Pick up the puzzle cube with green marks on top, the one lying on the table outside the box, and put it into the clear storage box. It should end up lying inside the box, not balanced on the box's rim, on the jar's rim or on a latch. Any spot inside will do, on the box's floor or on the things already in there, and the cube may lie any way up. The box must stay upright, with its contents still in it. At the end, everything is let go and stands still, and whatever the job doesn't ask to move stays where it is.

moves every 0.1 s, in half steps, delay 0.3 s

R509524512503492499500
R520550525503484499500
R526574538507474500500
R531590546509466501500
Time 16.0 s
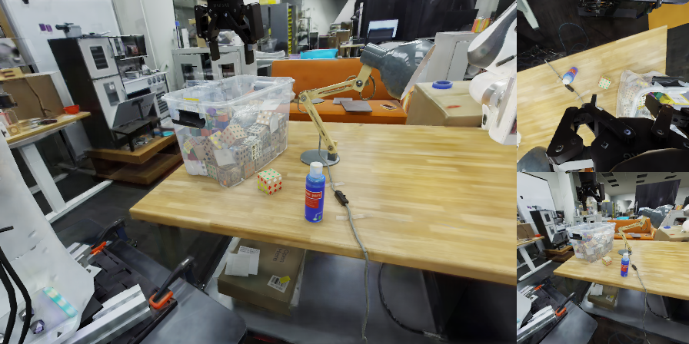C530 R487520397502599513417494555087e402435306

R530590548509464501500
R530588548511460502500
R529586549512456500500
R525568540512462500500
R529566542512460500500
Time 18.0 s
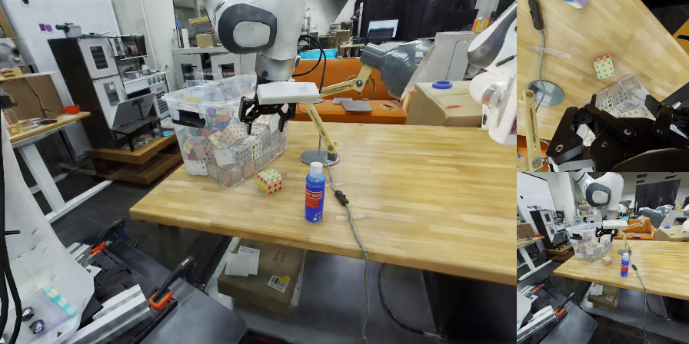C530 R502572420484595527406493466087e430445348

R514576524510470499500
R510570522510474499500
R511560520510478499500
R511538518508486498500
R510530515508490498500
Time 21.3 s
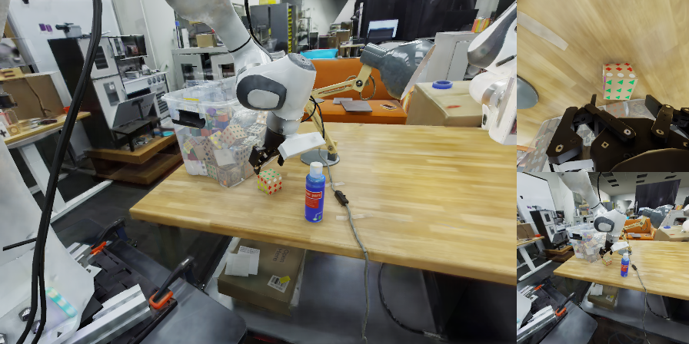C530 R502605426477593529418497443087e445461363

R504516505
R504506505503500499460
R502500504503500499460
R502498501500498500460
R500498500500498500460
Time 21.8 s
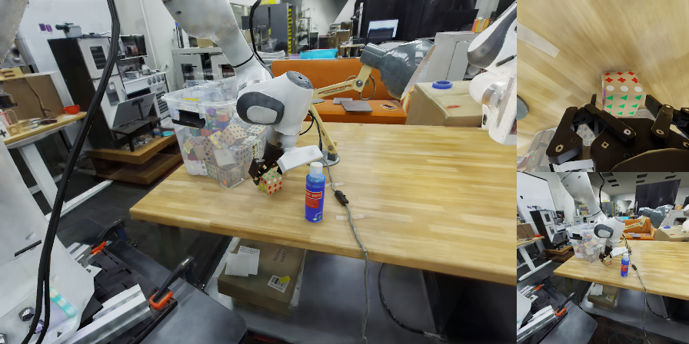C530 R502611426477593529418497443079e447465366

R500498500500498500460
R498500499500498500460
R498500499500500500460
R498498499500500500460
hold
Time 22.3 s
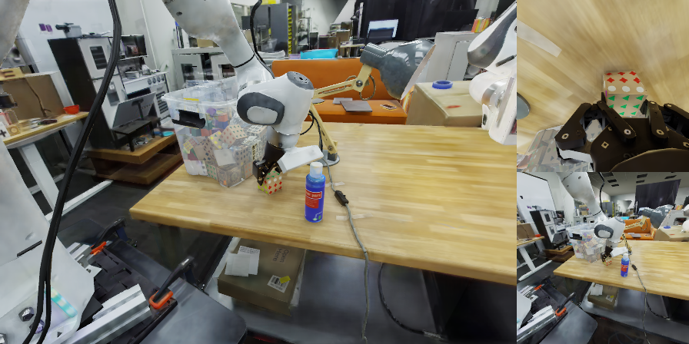C530 R502611427477593529418498443058e447465365

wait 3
R502472497
R503444495
R507400492498498499490
R507360488497496501490
R501334482496494502490
R495322476495494501490
R487324474493494500490
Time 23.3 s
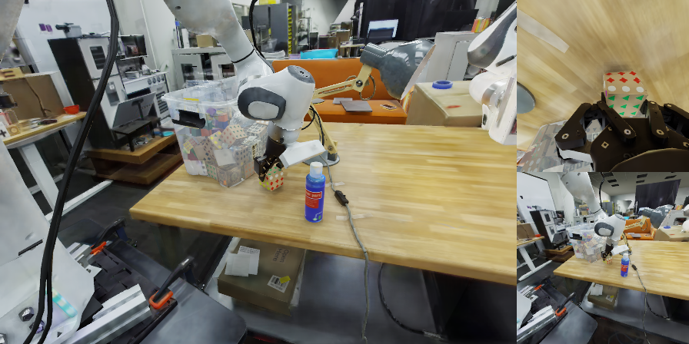C530 R505603428478593530419500441058e445462362

R480328475493494500490
R476334477493492500490
R478338478491492499490
R482340480492490498490
R486340485492490498490
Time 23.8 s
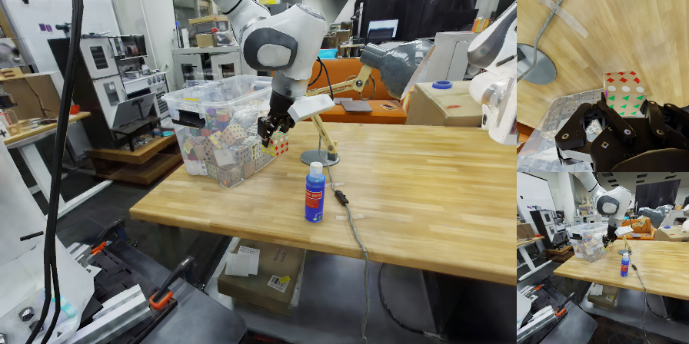C530 R507569427477593528424501434058e437449351

R480342498492490498490
R476344509490490497490
R459364539490490497490
R445382563490490497490
R440422576489492498490
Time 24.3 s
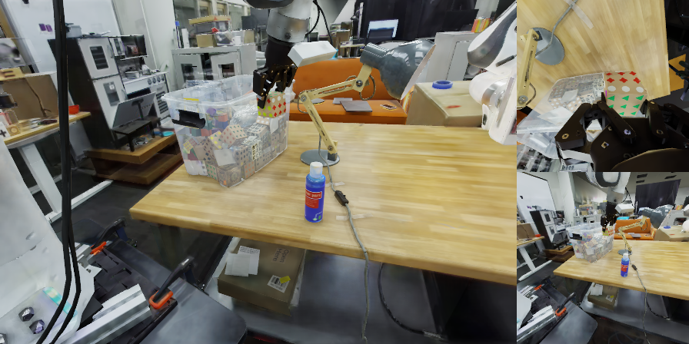C530 R505543427477594525431502428058e430443343

R440454579489494498490
R444478576489496498490
R465492552489500498490
R468502551489500498490
R468504555489500498490
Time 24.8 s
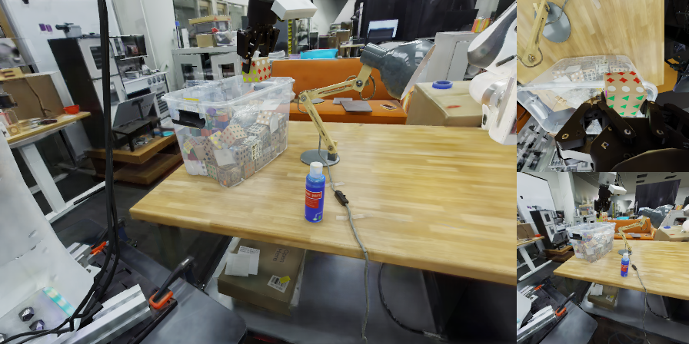C530 R493527442477595523437504422058e426441343

R461504567490498497490
R469504554490500497490
R468504555492502498490
R473504551492502498490
R476502549492502498490
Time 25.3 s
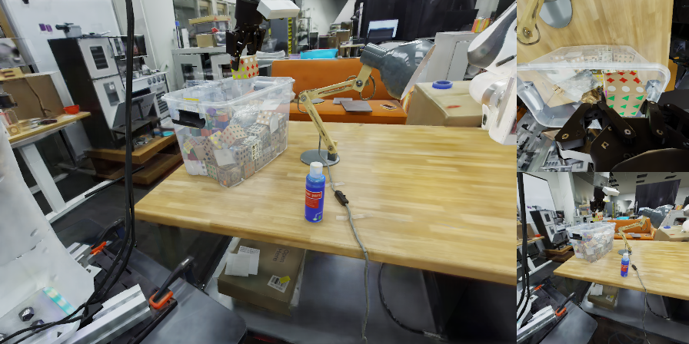C530 R486527452477595520440503420058e426443347

R480502546492502498490
R488502532492504498490
R492502525492504498490
R492502521492506498490
R492500518492506498490
